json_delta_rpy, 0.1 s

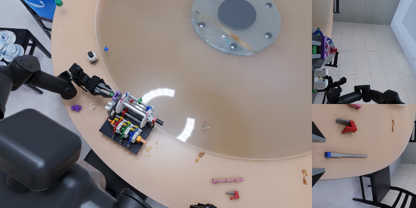R 117 -553 46, 40 -75 -52, -88 -47 0, 43. L 323 131 174, 0 -97 26, -100 0 0, 14. Camera 162 -221 1010, 26 16 -95, 52 -85 0

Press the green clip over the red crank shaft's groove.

{"right": {"grip": 0.41}, "left": {"position": {"x": -1.0, "y": -0.6, "z": -0.3}, "rotation": {"roll": 0.0, "pitch": 0.1, "yaw": -0.1}, "grip": 0.00}}
